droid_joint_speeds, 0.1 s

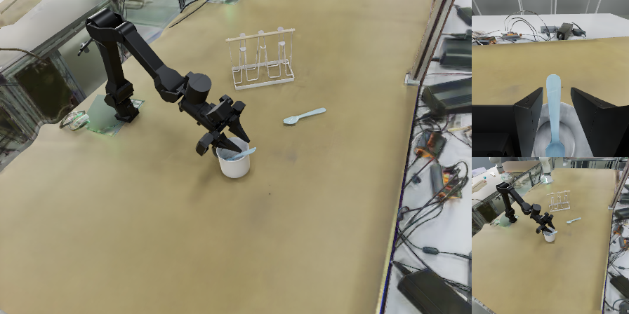R joints -10 107 58 21 0 0, 507 -86 124, 87 -15 -47, -17 -99 0, 36. Camera 799 -608 766, -34 56 -76, 91 41 -10

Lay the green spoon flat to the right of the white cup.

[0.02, 0.00, 0.00, 0.02, 0.03, -0.01, 0.59]
